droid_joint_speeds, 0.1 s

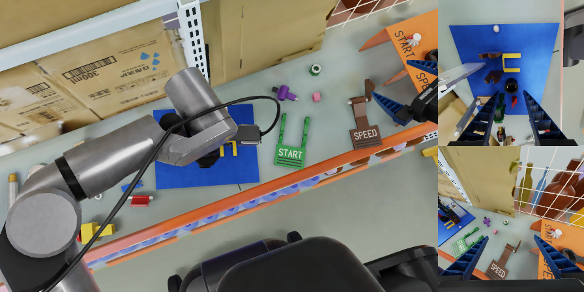R joints 16 -50 -58 -123 88 -80 67, 338 -418 167, 75 30 -59, 37 -93 0, 101. L joints -110 33 -88 -88 -74 -75 -61, 358 -6 50, 0 0 -100, -97 26 0, 51. Camera 205 11 846, 18 -6 -98, -33 -94 0

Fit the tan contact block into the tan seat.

[0.00, 0.00, 0.00, 0.00, 0.00, 0.00, 0.00, 0.00, 0.02, -0.04, -0.02, 0.03, -0.02, 0.02, 0.01, 0.50]
